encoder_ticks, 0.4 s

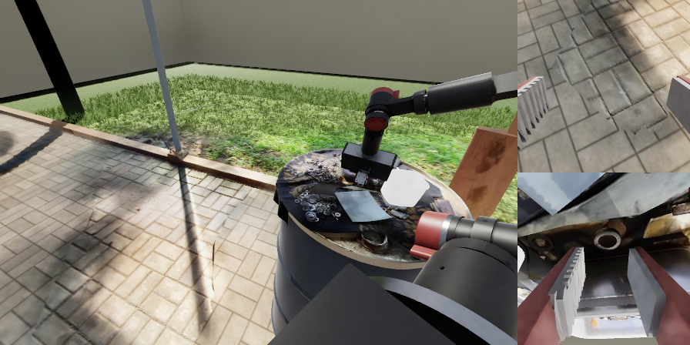R joints 65 40 -84 -98 93 66 -82, 348 -710 37, 15 -48 -87, 96 29 0, 26. L joints -89 -97 87 -56 36 7 -27, 548 406 -423, 74 3 -67, 1 -100 -3, 70. Torso joints 506. Base. Head -40 33. Camera 91 -31 483, 64 -53 -56, -63 -77 1
2790,2503,1098,936,3104,2800,1116,26,1041,941,3041,1414,2456,2129,1739,70,506,0,0,2048,1592,2424

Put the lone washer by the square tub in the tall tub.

2781,2497,1096,946,3099,2793,1111,25,1041,941,3041,1414,2456,2129,1739,70,506,0,0,2048,1594,2423
